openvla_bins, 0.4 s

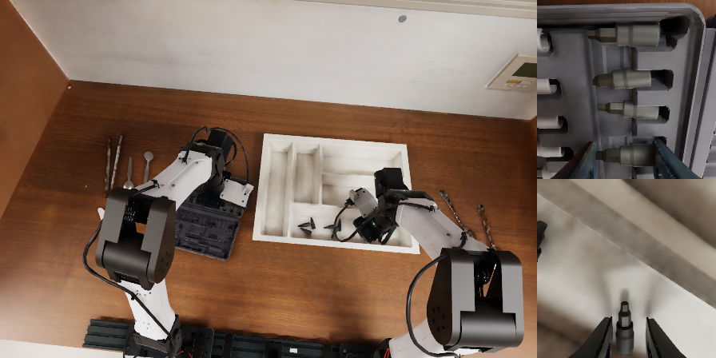R 267 140 849, -4 37 93, 87 -44 21, 22. L -141 57 869, -2 42 91, -24 88 -41, 33. Camera 845, 2 -43 -90

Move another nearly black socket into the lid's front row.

128 128 128 129 128 128 57 127 128 128 129 128 128 76
